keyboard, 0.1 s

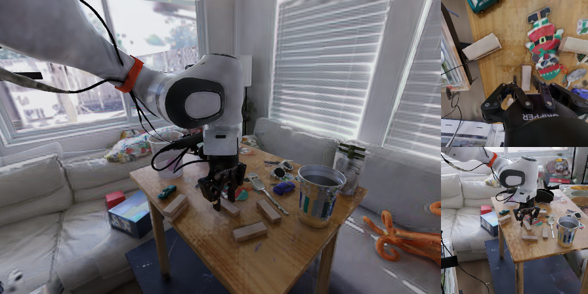R 1 331 426, 0 100 0, 75 0 66, 47. Camera 355, -1 38 92, 100 3 0

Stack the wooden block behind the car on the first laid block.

> x1
